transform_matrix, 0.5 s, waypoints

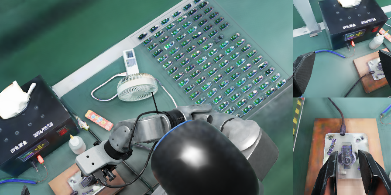R 201 141 55, -1 77 -64, 100 1 -1, 24. L 230 286 223, 75 -31 -58, -35 -93 3, 82. Camera -6 123 937, 30 -23 -92, -61 -79 0
right matrix: 0.001 1.000 -0.010 0.201 0.640 0.007 0.768 0.141 0.768 -0.007 -0.640 0.055; gripper: 0.024
left matrix: 0.556 -0.353 0.752 0.230 -0.181 -0.935 -0.305 0.286 0.811 0.034 -0.584 0.223; gripper: 0.082

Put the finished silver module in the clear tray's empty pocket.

right matrix: 0.001 1.000 -0.014 0.200 0.640 0.010 0.768 0.142 0.768 -0.010 -0.640 0.051
